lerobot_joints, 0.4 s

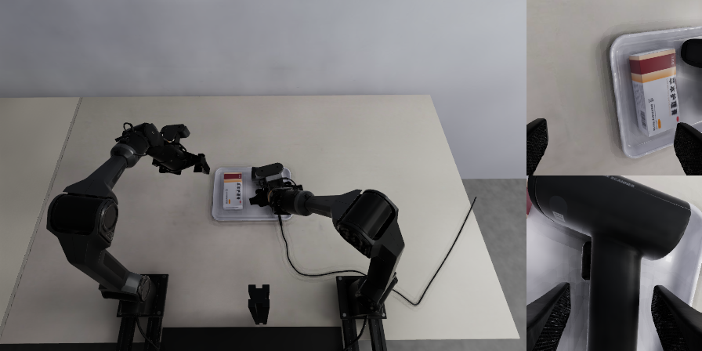R joints 49 109 -51 -53 21 80, 309 -55 43, 50 14 -86, 28 -96 1, 61. L joints -7 101 -67 -25 56 14, 338 186 137, 12 -36 -93, -16 -93 34, 94. Camera -116 -29 956, 47 0 -88, 0 -100 0
{"right_j1.pos": 48.6, "right_j2.pos": 108.8, "right_j3.pos": -51.1, "right_j4.pos": -52.6, "right_j5.pos": 21.5, "right_j6.pos": 79.7, "right_grip.pos": 61, "left_j1.pos": -7.0, "left_j2.pos": 100.6, "left_j3.pos": -66.9, "left_j4.pos": -25.2, "left_j5.pos": 56.3, "left_j6.pos": 13.9, "left_grip.pos": 95}

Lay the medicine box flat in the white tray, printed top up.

{"right_j1.pos": 49.4, "right_j2.pos": 95.0, "right_j3.pos": -47.5, "right_j4.pos": -36.5, "right_j5.pos": 29.3, "right_j6.pos": 62.6, "right_grip.pos": 62, "left_j1.pos": -6.9, "left_j2.pos": 100.5, "left_j3.pos": -67.1, "left_j4.pos": -25.1, "left_j5.pos": 56.3, "left_j6.pos": 13.8, "left_grip.pos": 95}
